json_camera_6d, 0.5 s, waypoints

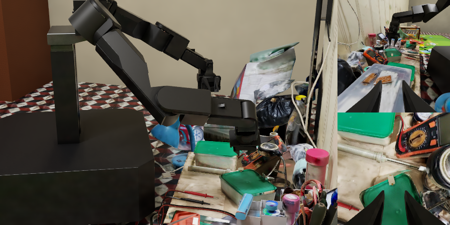R 262 140 1757, 7 63 77, 100 -3 -6, 30. L 192 -100 2166, 14 37 -92, -99 5 -13, 31. Base. Camera 873, 0 -94 -34
{"right": {"position": [0.262, 0.140, 1.757], "rotation": [0.016, -0.775, 0.632, 0.998, -0.031, -0.063], "gripper": 0.030}, "left": {"position": [0.192, -0.100, 2.166], "rotation": [0.005, -0.928, -0.373, -0.991, 0.046, -0.127], "gripper": 0.031}, "base": [0.000, 0.000, 0.000]}

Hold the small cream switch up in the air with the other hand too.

{"right": {"position": [0.263, 0.159, 1.766], "rotation": [-0.192, -0.647, 0.738, 0.980, -0.079, 0.185], "gripper": 0.032}, "left": {"position": [0.192, -0.097, 2.164], "rotation": [0.006, -0.928, -0.372, -0.991, 0.044, -0.126], "gripper": 0.032}, "base": [0.000, 0.000, 0.001]}
